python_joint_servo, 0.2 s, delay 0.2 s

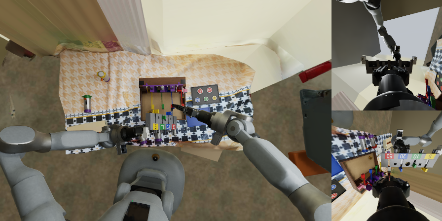R joints 51 42 -120 103 -26 22 26, 478 -58 264, 22 88 -43, -11 45 88, 7. L joints 1 -39 96 -105 29 2 -71, 376 -19 319, 33 -82 46, 9 -46 -88, 13. Camera 364 -40 1082, 10 2 -99, 18 -98 0
right.servo_j([0.891, 0.734, -2.088, 1.797, -0.458, 0.379, 0.460])
right.gripper.move(0.007)
left.servo_j([0.010, -0.679, 1.678, -1.833, 0.507, 0.039, -1.243])
left.gripper.move(0.013)

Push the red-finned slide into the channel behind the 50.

right.servo_j([0.900, 0.722, -2.094, 1.811, -0.464, 0.376, 0.454])
right.gripper.move(0.000)
left.servo_j([0.012, -0.680, 1.677, -1.833, 0.507, 0.041, -1.244])
left.gripper.move(0.000)
